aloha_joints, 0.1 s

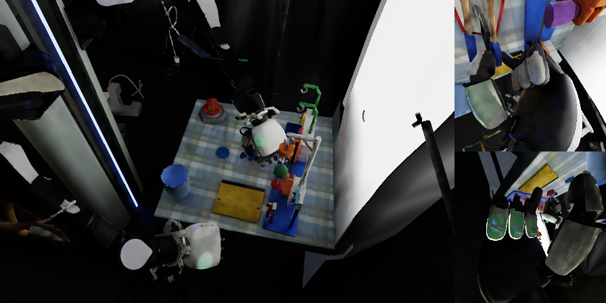R joints -56 -33 70 -54 38 37, 349 -300 112, -34 83 -45, -91 -18 36, 48, tips 49 114 70, 59 47 83, 27 85 -4, 45 78 -12, 57 81 -32. L joints 15 -86 78 23 23 37, 465 -9 53, -44 -35 -83, 81 -54 -21, 9, tips 38 -91 70, 39 -60 75, 18 -76 6, 34 -76 -8, 48 -75 -21. Camera 505 -573 815, -13 59 -79, 98 21 0
[0.264, -1.500, 1.353, 0.401, 0.405, 0.639, 0.09, 0.038, -0.091, 0.070, 0.039, -0.060, 0.075, 0.018, -0.076, 0.006, 0.034, -0.076, -0.008, 0.048, -0.075, -0.021, -0.981, -0.577, 1.229, -0.947, 0.670, 0.649, 0.50, 0.049, 0.114, 0.070, 0.059, 0.047, 0.083, 0.027, 0.085, -0.004, 0.045, 0.078, -0.012, 0.057, 0.081, -0.032]

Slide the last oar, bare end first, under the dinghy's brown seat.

[0.264, -1.502, 1.355, 0.401, 0.412, 0.641, 0.18, 0.038, -0.091, 0.070, 0.040, -0.059, 0.075, 0.018, -0.076, 0.006, 0.034, -0.076, -0.008, 0.048, -0.075, -0.021, -0.981, -0.577, 1.229, -0.947, 0.670, 0.649, 0.55, 0.049, 0.114, 0.070, 0.059, 0.048, 0.082, 0.027, 0.085, -0.004, 0.045, 0.078, -0.012, 0.057, 0.081, -0.032]
